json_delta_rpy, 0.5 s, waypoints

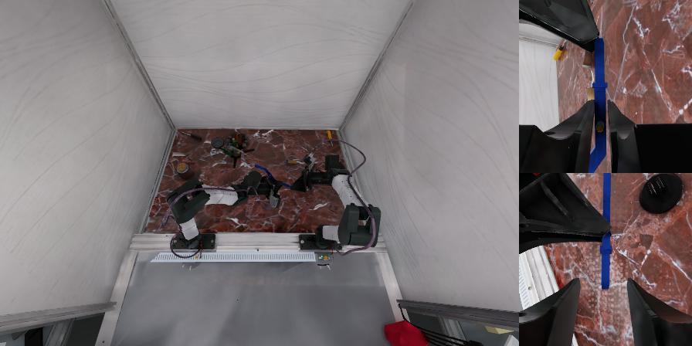R 240 -177 152, 23 88 -41, 72 -44 -54, 43. L 249 -114 135, 17 -94 -28, -54 15 -83, 10. Camera -178 4 964, 51 -1 -86, 0 -100 1

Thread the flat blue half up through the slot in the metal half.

{"right": {"position": {"x": 3.3, "y": 11.2, "z": -10.2}, "rotation": {"roll": -1.4, "pitch": 0.0, "yaw": -0.9}}, "left": {"position": {"x": -0.1, "y": -0.1, "z": 0.1}, "rotation": {"roll": -0.1, "pitch": -0.1, "yaw": 0.0}, "grip": 0.00}}
